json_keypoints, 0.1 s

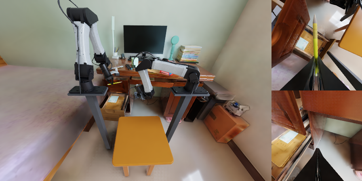R 290 4 -212, 85 28 -44, 32 -95 1, 0. L 269 243 -80, 9 -26 -96, -90 -44 3, 8. Camera -428 34 307, 83 -2 -56, -1 -100 2
{"right": {"points": [187.5, -30.0, -159.3, 286.8, 13.3, -211.9, 293.2, -5.6, -211.7]}, "left": {"points": [258.2, 274.3, 35.7, 256.4, 237.1, -79.2, 281.9, 249.7, -80.2]}}

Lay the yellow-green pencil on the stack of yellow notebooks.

{"right": {"points": [187.4, -29.9, -159.4, 286.6, 13.6, -212.0, 293.0, -5.3, -211.8]}, "left": {"points": [264.4, 312.8, -22.7, 266.0, 273.3, -136.5, 284.9, 279.8, -136.7]}}
